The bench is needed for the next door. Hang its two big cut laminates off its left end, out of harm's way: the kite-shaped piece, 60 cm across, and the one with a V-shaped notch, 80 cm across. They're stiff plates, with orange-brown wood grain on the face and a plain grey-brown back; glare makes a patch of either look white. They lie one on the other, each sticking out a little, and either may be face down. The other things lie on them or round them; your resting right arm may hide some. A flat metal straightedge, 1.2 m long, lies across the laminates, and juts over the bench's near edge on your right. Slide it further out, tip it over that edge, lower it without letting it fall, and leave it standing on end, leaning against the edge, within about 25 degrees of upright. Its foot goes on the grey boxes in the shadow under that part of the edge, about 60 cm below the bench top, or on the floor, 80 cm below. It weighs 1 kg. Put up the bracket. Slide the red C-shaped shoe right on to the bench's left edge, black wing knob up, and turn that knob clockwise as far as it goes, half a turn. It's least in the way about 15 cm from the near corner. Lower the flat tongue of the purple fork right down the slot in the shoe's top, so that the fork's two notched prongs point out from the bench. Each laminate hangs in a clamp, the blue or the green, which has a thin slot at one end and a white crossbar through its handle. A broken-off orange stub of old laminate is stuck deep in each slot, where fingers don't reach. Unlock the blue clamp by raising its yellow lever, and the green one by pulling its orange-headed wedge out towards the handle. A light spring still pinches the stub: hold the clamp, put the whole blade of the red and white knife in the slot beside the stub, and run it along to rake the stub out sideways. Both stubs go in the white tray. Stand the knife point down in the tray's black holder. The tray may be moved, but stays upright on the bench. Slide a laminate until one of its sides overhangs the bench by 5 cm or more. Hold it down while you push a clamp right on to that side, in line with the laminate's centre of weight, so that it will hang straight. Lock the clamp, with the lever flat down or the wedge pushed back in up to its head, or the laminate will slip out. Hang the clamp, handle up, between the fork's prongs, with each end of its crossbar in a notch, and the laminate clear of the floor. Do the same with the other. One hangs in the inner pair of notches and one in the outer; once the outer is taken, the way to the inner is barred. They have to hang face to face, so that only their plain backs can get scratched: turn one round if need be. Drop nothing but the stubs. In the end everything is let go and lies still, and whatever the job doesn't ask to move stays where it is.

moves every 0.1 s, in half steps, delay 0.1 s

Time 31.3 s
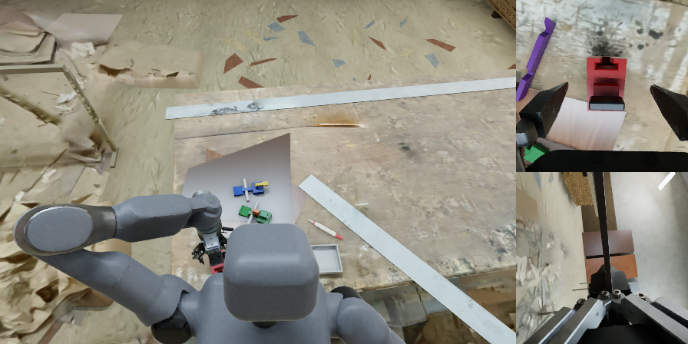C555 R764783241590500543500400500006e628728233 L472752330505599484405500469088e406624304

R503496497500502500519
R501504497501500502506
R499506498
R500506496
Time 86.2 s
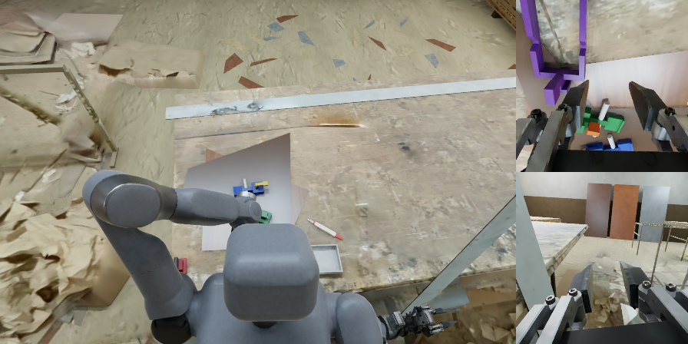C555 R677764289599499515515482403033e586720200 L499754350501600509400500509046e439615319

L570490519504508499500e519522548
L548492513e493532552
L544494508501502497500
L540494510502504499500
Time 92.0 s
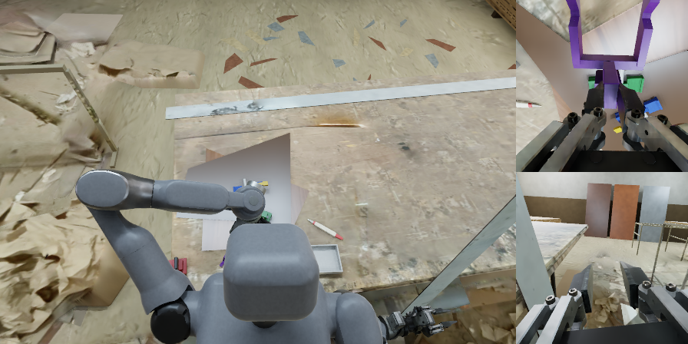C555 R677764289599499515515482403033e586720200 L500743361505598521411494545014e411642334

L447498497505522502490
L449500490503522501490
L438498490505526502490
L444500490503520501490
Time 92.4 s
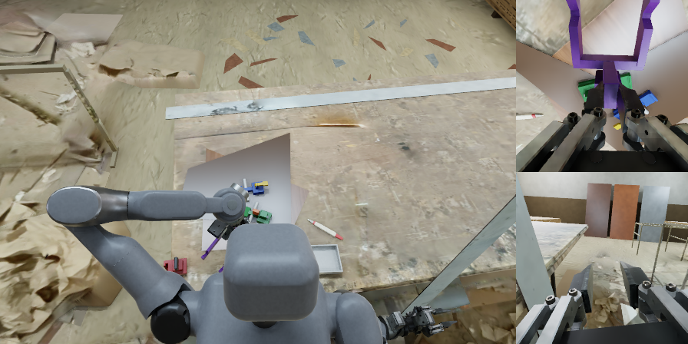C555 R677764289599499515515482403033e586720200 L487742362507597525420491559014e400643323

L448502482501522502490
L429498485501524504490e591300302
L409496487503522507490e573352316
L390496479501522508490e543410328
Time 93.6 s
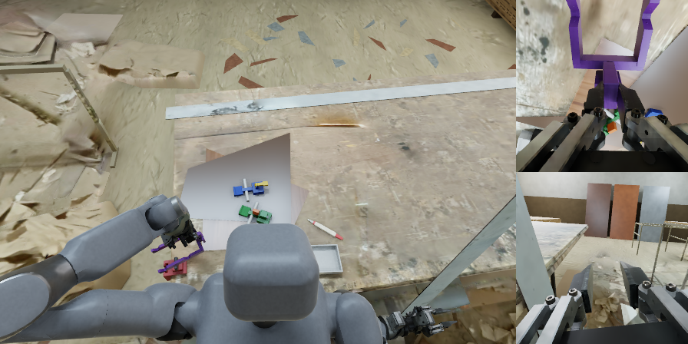C555 R677764289599499515515482403033e586720200 L450743347513598516455492589014e401625267

L458500480496508501490e543472468
L457500483496508501490e551466476
L437504471495514504490
L431504467494514502490
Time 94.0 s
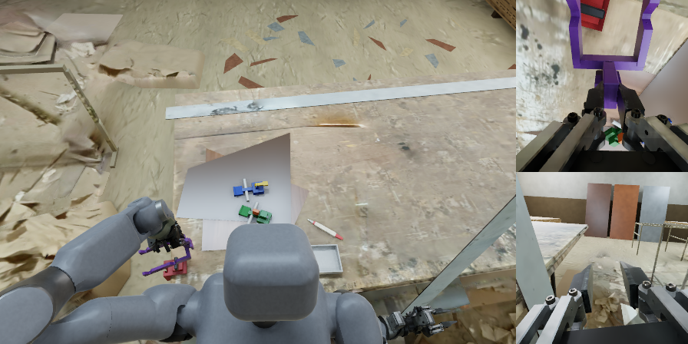C555 R677764289599499515515482403033e586720200 L440744342514598511464494593014e405623260

L456500481496508501490
L454500482496508501490
L441502472496516501490
L432502469494516502490
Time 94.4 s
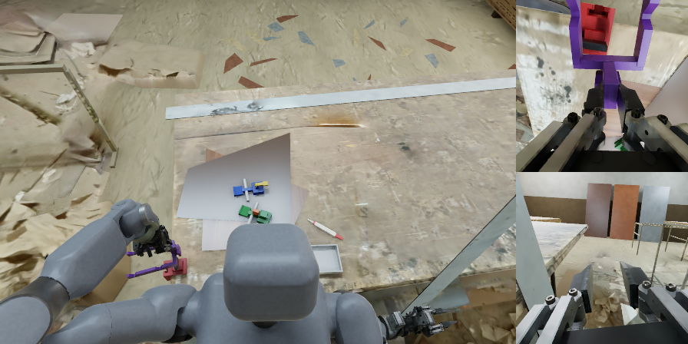C555 R677764289599499515515482403033e586720200 L429745336514599507475497597014e407624255

L456502481496508501490
L457510483496508501490
L446522472496514501490
L458516480496508501490
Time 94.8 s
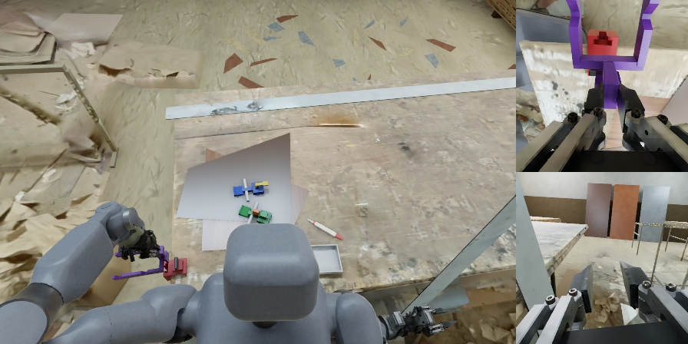C555 R677764289599499515515482403033e586720200 L419747331513599503484500599014e406624254

L484528491e493498516
L495542498
L501546493
L501526493
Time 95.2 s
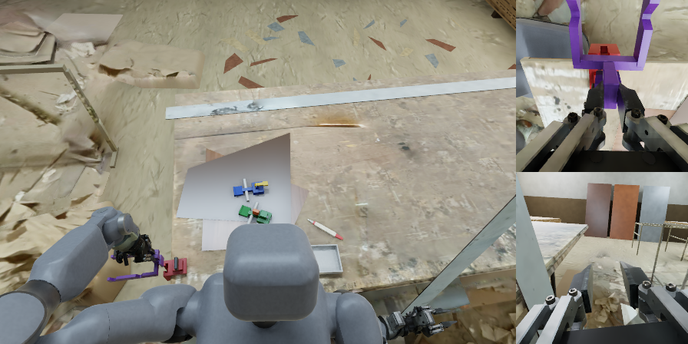C555 R677764289599499515515482403033e586720200 L417754331513599502485500599014e404625256

L500520496
L499522498
L502522495
L502518495
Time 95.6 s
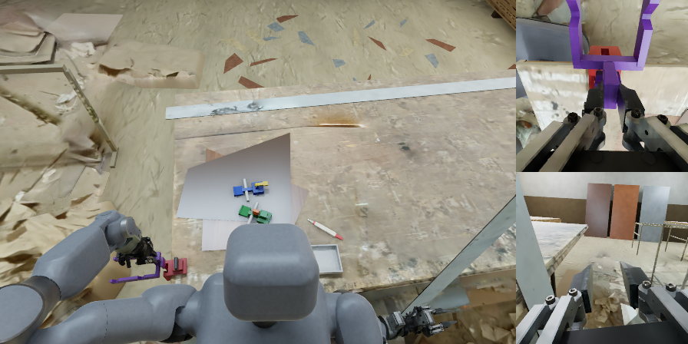C555 R677764289599499515515482403033e586720200 L417758331513599502485500599014e401627259

L500516496
L500516496
L500516496
L501516497
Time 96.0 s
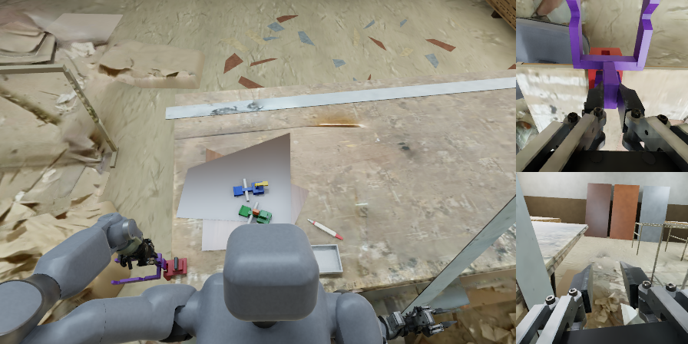C555 R677764289599499515515482403033e586720200 L417761331513599502485500599014e400628261

L501510497
L500504496
hold
hold
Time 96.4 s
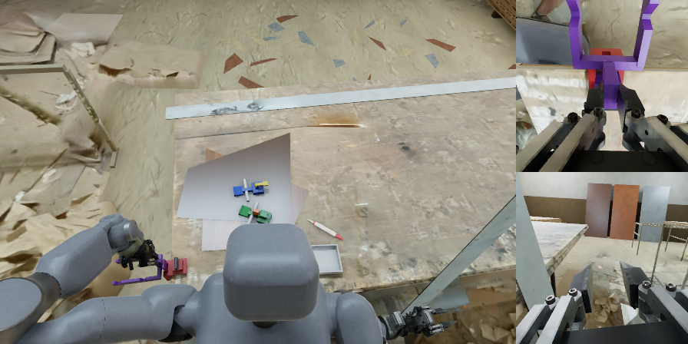C555 R677764289599499515515482403033e586720200 L417762330513599501485501599014e399628262

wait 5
L501508502501498502490
L503518501500498504490
L506522498
L506520498
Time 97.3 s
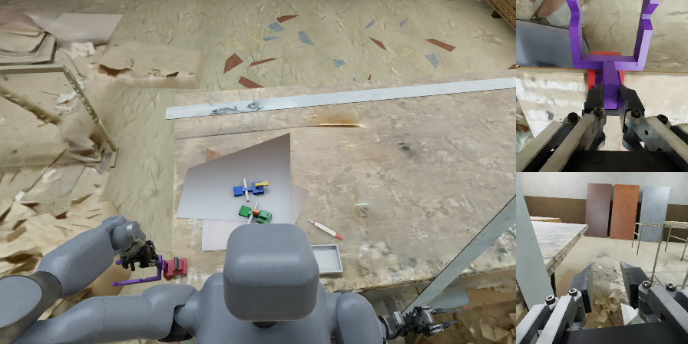C555 R677764289599499515515482403033e586720200 L417765330511599501484500599014e397629263

L502526499
L502532499
L502534499
L502530499
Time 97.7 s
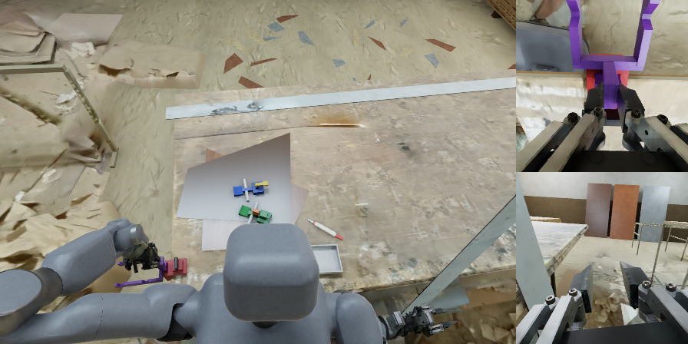C555 R677764289599499515515482403033e586720200 L417771330511599502484500599014e394631267

L502520499
L502516499
L500516500
L502518499
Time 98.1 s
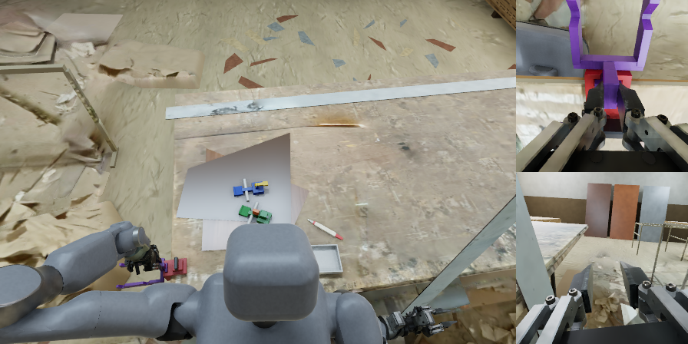C555 R677764289599499515515482403033e586720200 L417775330511599501484500599014e392633269

L502514499
L502512499
L501514502
L501514502
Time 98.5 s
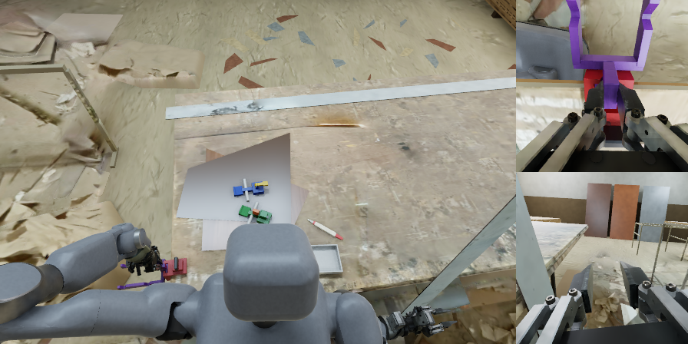C555 R677764289599499515515482403033e586720200 L417777330511599501484500599014e390635271

L500508500
L502504499
L503504501
L503504501
L502504499
L502504499
L503504501
L503504501
L502504499
L502504499
L503504501
L503504501
L502504499
R484498526497490499507 L502504499500500500531
R469496553494478500507 L503504501500500500531
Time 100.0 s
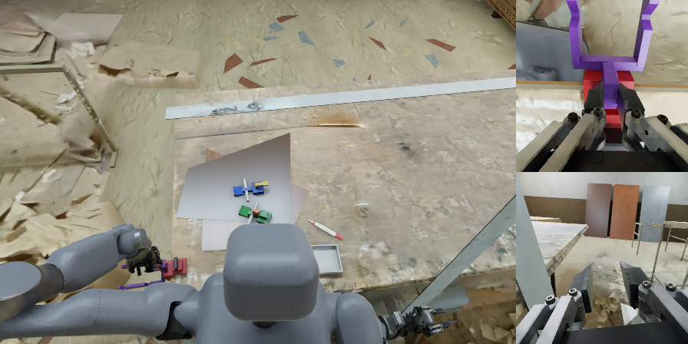C555 R676763291598499518517481403035e587719200 L417778330510599502484500599017e390635271

R463498560494474502505 L504504499499500498526
R465496557494476502500 L502472499499500498510
R465496557494476502500 L497440499
R463496560494476500500 L495426504
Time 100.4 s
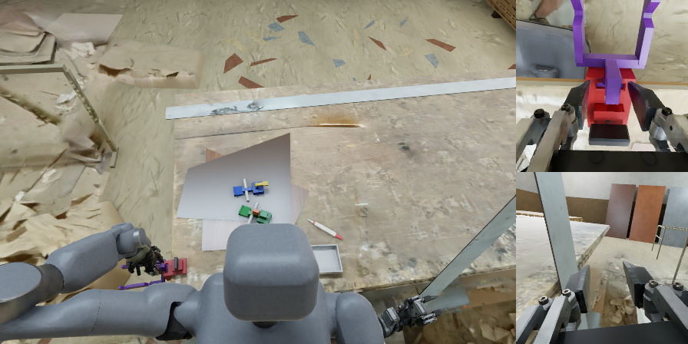C555 R669763304594501535534478409040e591715200 L417772330511599501484501599043e392633269

R476498537496484500500e530480505 L500452504
R475498540496484501500e533478506 L503462518506496498514
R466496555494478502500 L506458532507492495514
R462496560494474502500 L503454540507490495510
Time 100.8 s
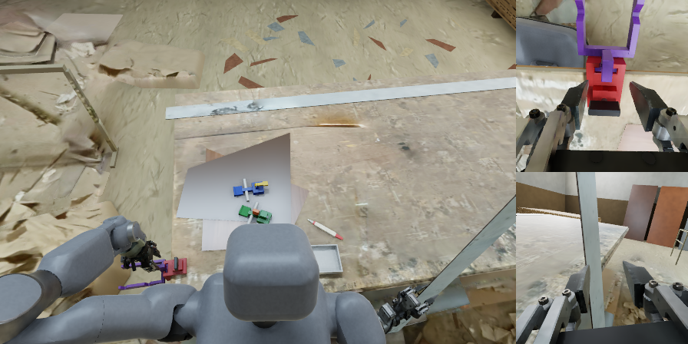C555 R663762313588503547546475415040e597711201 L418763332513599503481499598054e397629263

R463496560494474502500 L503466555510486494500e502498499
R463496560494476500500 L504478569512482493500e491506510
R463494560494476500500 L504482574512480493500
R461494559494474502500 L506482575513480490500
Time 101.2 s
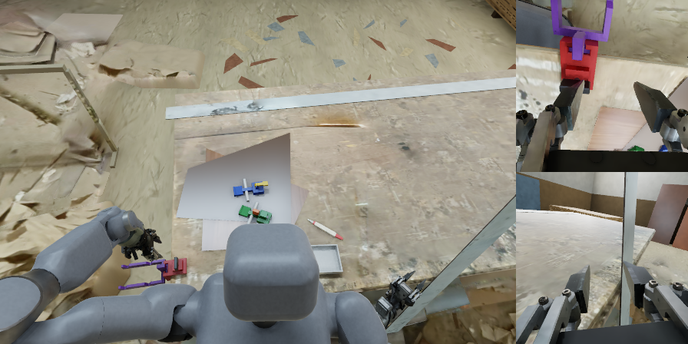C555 R656761326578506562561472426040e603707203 L419757345517598513469493595056e396630263

R460494557494474502500 L508482574513480490500
R459494555494476500500 L508482574513480490500
R455494555494476500500 L508482574513478490500
R451494556494474500500 L505482573512478491500
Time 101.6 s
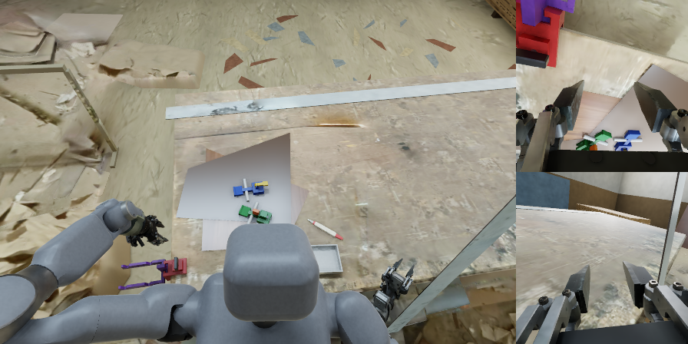C555 R647760337566509575574470439040e610702206 L421754360521595525453487588056e392635265

R454496553494476500500 L506484569512480491500e483516522
R453496549492476501500 L504484569512480491500e483516522
R447496551492474501500 L501484568509478490500
R448494549494476500500 L502484566509480490500
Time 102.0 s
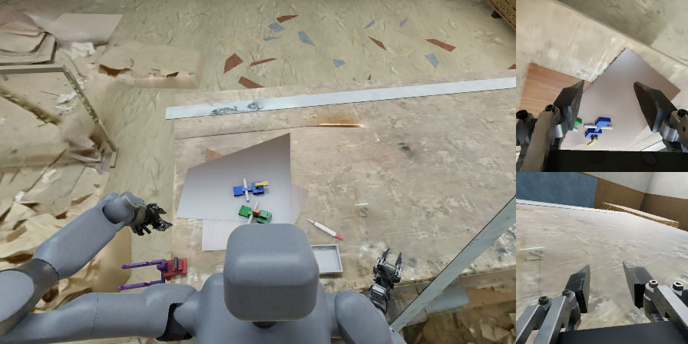C555 R637760348551514585584468455040e617699210 L422751373522591535439485578056e387639269

R449496544494476500500 L500484565510480492500
R443496546492474501500e539474532 L498486565510478492500
R444496544492476501500e539476534 L499486563510478492500e494506528
R442494543492476501500 L498486559509478490500e500496532
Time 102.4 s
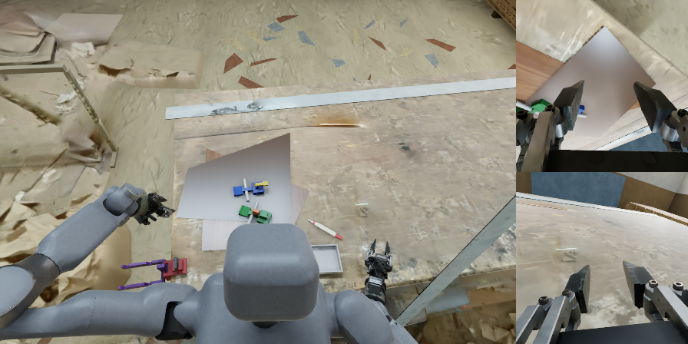C555 R626759357536519591590467472040e624695216 L422748386521587545427484566056e383644273

R438496540492476501500 L493488559507478491500
R438496540492476501500 L491490559508478493500
R438496540492476501500 L492490557505478491500e504494537
R436494540494476500500 L492490555505476491500e512482541
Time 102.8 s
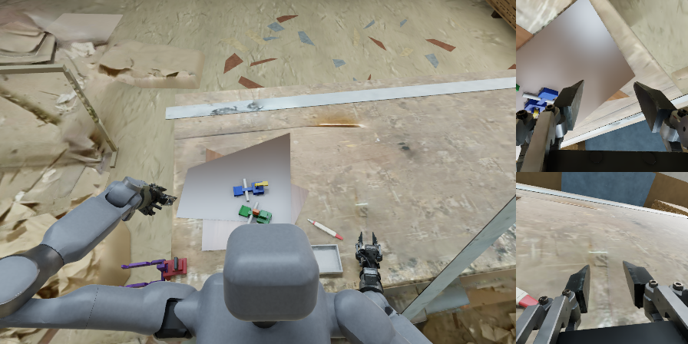C555 R613759365519526595594467490040e630692222 L421746398519583552416487552056e383645279

R436494540494476500500 L485490555506476493500
R436496539492474501500e533488545 L491494549503478492500
R435492537492474501500e534488547 L491496549503476492500e509490539
R438494533491476499500 L492496546503478492500e514484542
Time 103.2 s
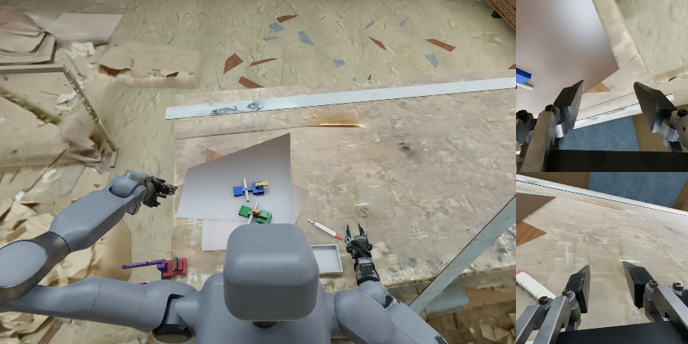C555 R600759372502532595594468509040e636691230 L419744408513581558407490536056e384644287

R435494532494476500500 L491500542501478491500
R432494534492474501500 L489502543501474491500
R438494529492476501500 L492502540501476493500
R438490529493476499500 L494504535501478491500
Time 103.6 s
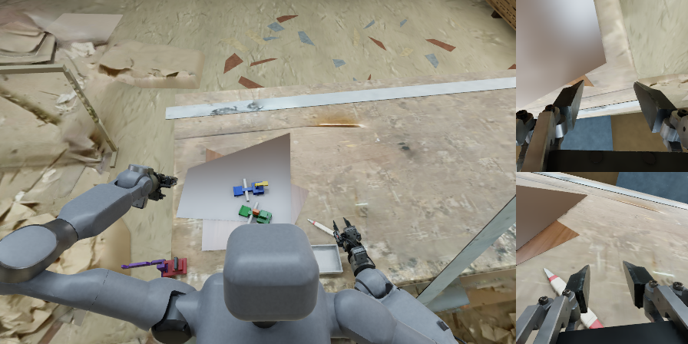C555 R587759378485538591592470527040e641691239 L417745416508580560402495519056e386642294

R435496526491476499500e527498558 L494508533498476490500
R441492524494478500500 L493508531499478492500e517492536
R439496520491476499500 L496510527498478490500e517492536
R434498518488474498500 L493514524496476489500
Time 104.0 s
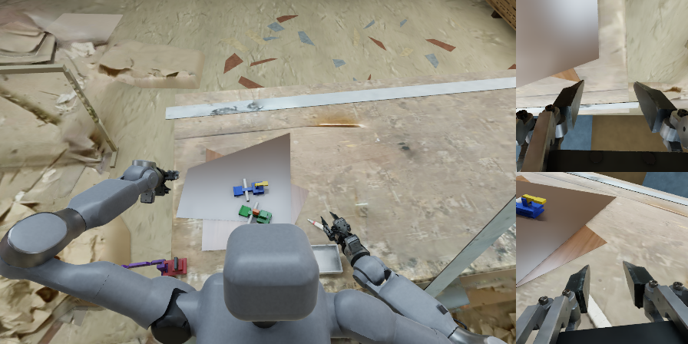C555 R574759382470545584586474544040e646691250 L416747421504580560400503502056e388642301

R441492519493478499500 L494512522497478493500
R441492515491478499500 L497514520494478491500
R434496511487476501500 L500520517493476488500
R442492512491478499500 L498514516494480491500
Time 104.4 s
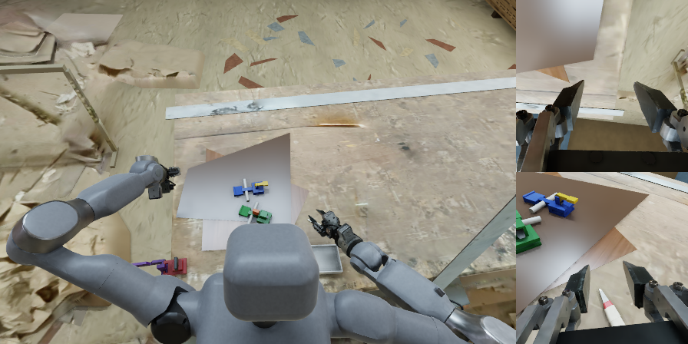C555 R560759384457552574577479560040e649692262 L416750425500583556402510485056e391641308

R442494510493478499500 L503516512494480491500
R435496509489476500500 L507516512491476488500
R440496507491478499500 L507516508492480490500
R442494510491478499500 L509514507492482490500
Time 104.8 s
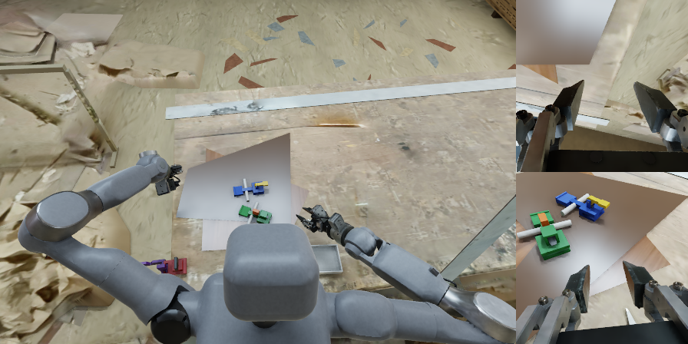C555 R548759384446557562566483573040e651691277 L417754426497586551406515469056e394642314

R433498505487476499500 L514520503489480487500
R442496510490478497500 L513514506491482488500
R441496508491478499500 L517514500491482488500
R434498507489476500500 L522518496487480488500
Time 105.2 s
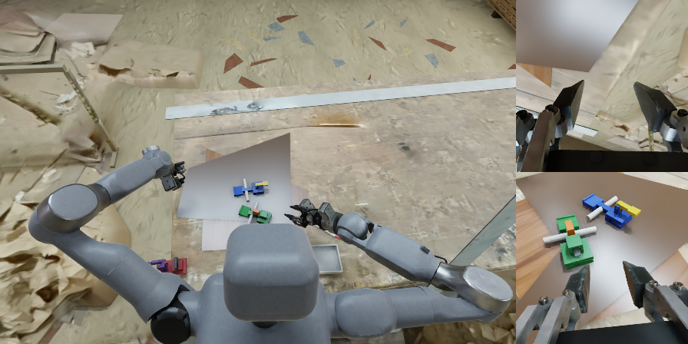C555 R535759384437562547553491584040e650689293 L420757425498590543413520455056e397642319

R443498508491480499500e484498578 L523516497489484489500
R448498510490480497500e479502573 L522514496489486489500
R447500506489482500500 L522516491489486487500
R452498508494484500500 L522512496489488489500
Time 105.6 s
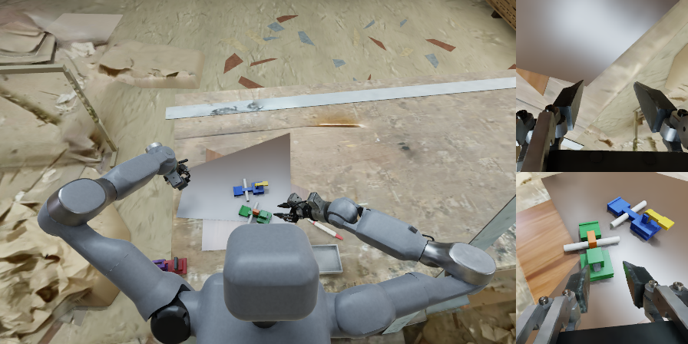C555 R523758385431565532540497592040e646687307 L425761423502594535420522444056e399643323

R463500504493486499500 L516510496493490492500
R480500504496492500500 L509504501496494495500
R494498507 L512506497494494496500
L516506496493494494500
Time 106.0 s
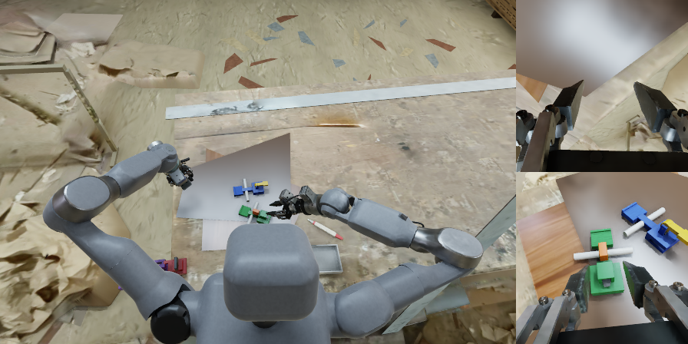C555 R518758386429566525534500594040e643686315 L428763422504595530425522438056e400644326

Re497486503 L517506495495494493500
Re497484503 L512506497495494493500
L512504497495494493500
L512504497493494494500
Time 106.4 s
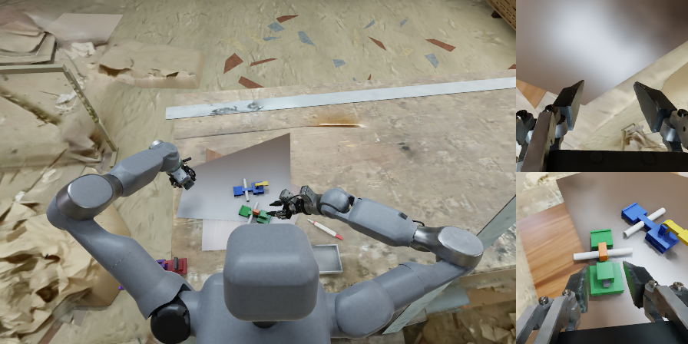C555 R518758386429566525533500594040e643685316 L430764420507596526428523434056e401645327

L514504497494494496500
L509504501497496497500
L503502503
hold
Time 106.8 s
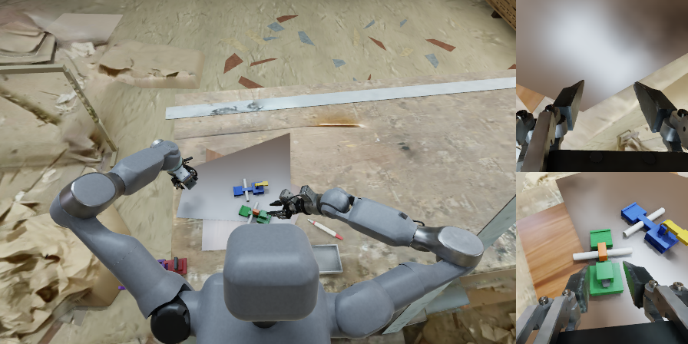C555 R518758386429566525533500594040e643684316 L432765420508597523430522432056e402645329

hold
hold
L526506490491492488500
L549514478481484480500
L558516477477482479500
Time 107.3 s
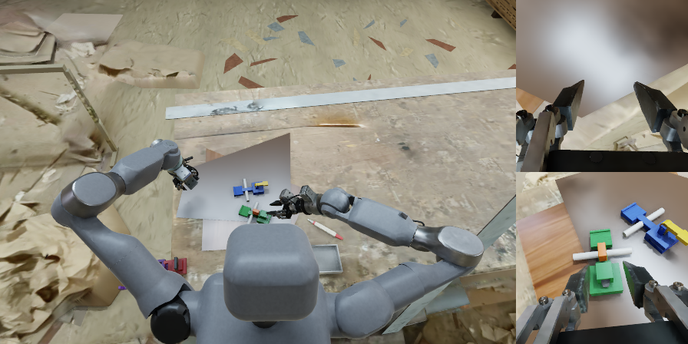C555 R518758386429566525534500594040e643684316 L437766417515597517437522426056e402647330

L558514477477484479500
L562510477476486477500
L562508477476486477500
Re497486503 L537504490488492485500
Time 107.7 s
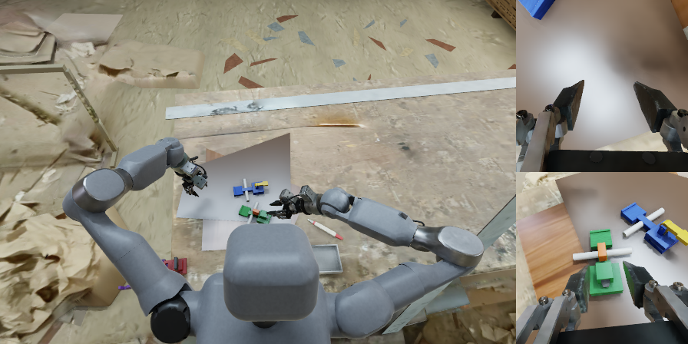C555 R518758386429566525534500594040e643684316 L451768411530595501449517416056e404651335

Re497484503 L537504490488494485500
L556502480481490480500
L542502486486494486500
L542500486485494484500
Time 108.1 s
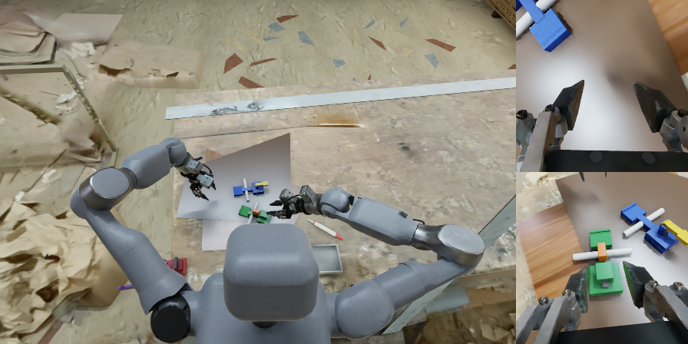C555 R518758386429566525534500594040e643682316 L459769408540591493454513412056e405655339

L559498481480492478500
L545504484485494484500
L542502486488494485500
L548498485484494483500
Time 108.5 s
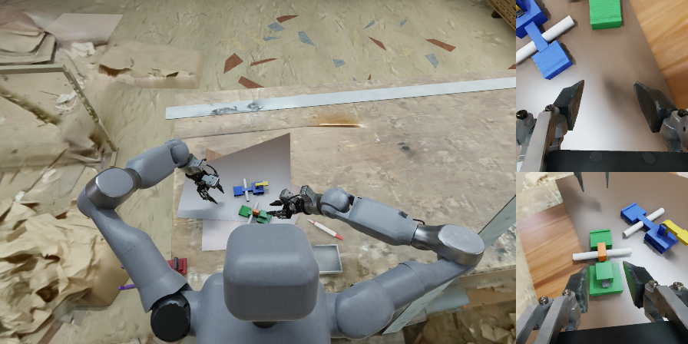C555 R518758386429566525534500594040e643682316 L470768404553584485460509409056e405659342

Re497486503 L545502484485494484500
Re497484503 L525502492493496492500
L520500492493498492500
L524500490492496490500
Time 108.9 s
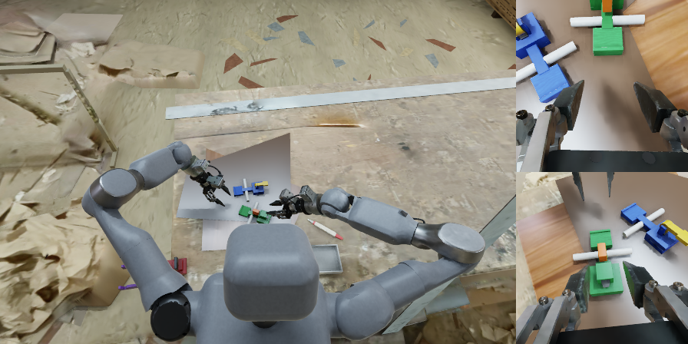C555 R518758386429566525534500594040e642681316 L477768401560577480464504407056e406663344

L523502493493496492500
L519500494493498494500
L516500496495498493500
L514500497496498495500
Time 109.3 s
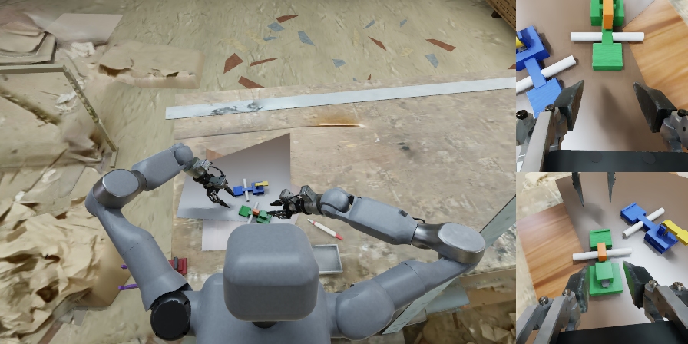C555 R518758386429566525534500594040e642680316 L481768400564573478465502406056e406665345

L511500496496498495500
L512500497496498495500
Re497488503 L511502496496498495500
Re497488503 L506500498
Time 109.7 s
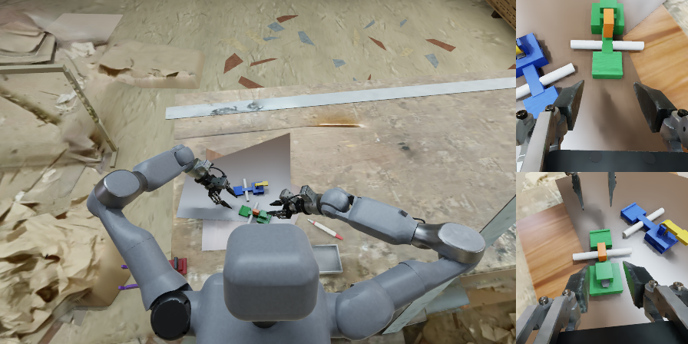C555 R518758386429566525534500594040e642680317 L483769399567570476466500406056e406667345

hold
hold
hold
L521516494
L541530488
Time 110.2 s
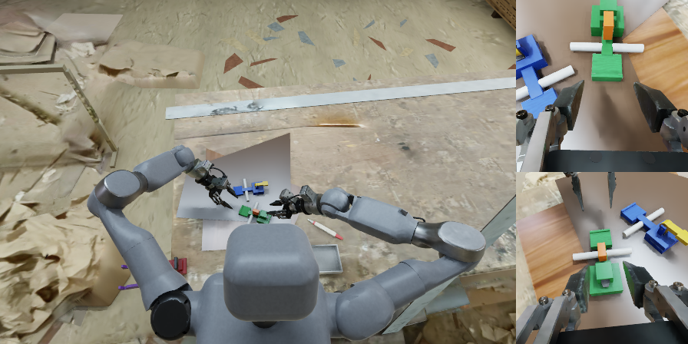C555 R518758386429566525534500594040e642679317 L485769399568570477468501405056e406667346

L539532480
L530528484
L525524488
L525522486
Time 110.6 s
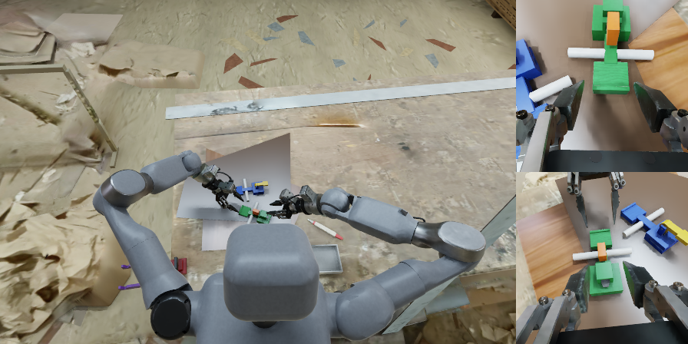C555 R518758386429566525534500594040e642679317 L492775397568570477467500406056e408669348

L517516489
L514514492
L512514493
L512514493
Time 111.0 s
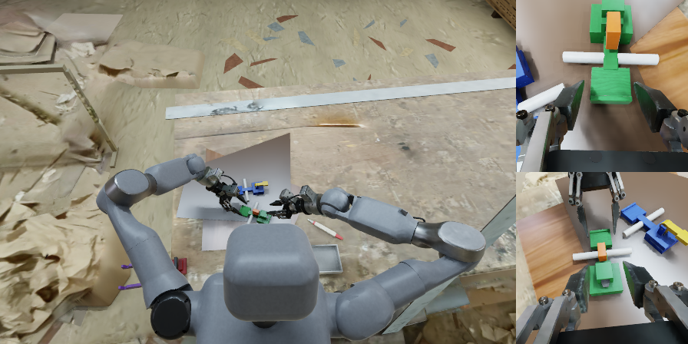C555 R518758386429566525534500594040e642679317 L495778396568570477467500406056e410670349

L510514494
L510512494
L510512494
L507508495
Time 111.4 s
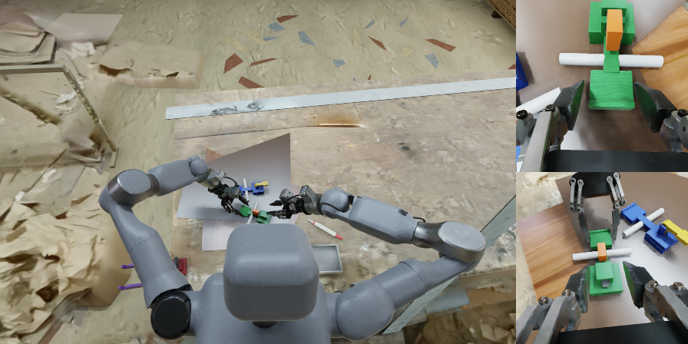C555 R518758386429566525534500594040e642679317 L496780395568570476467500406056e411671350

L503504497
hold
hold
hold
L501500497500500500460
